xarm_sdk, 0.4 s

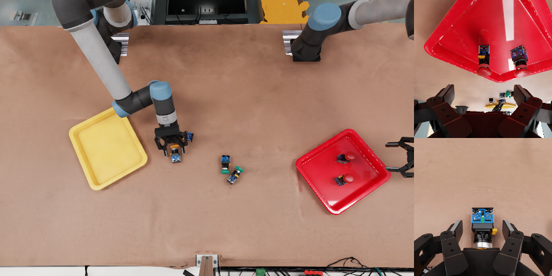R 563 -134 39, 63 10 -77, 15 -99 0, 58. L 616 685 149, -19 -72 -66, 97 -25 -1, 85. Camera 812 15 942, -33 -1 -94, 0 100 -1
right.set_servo_cartesian([562.7, -134.0, 39.5, 179.9, -39.9, 8.8])
right.set_gripper_position(584)
left.set_servo_cartesian([615.8, 685.4, 149.2, -179.1, 48.5, 76.1])
left.set_gripper_position(846)

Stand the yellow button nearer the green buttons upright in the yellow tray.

right.set_servo_cartesian([579.7, -132.6, 29.3, 179.9, -39.9, 8.8])
right.set_gripper_position(184)
left.set_servo_cartesian([615.7, 685.3, 149.2, -179.1, 48.5, 76.1])
left.set_gripper_position(849)
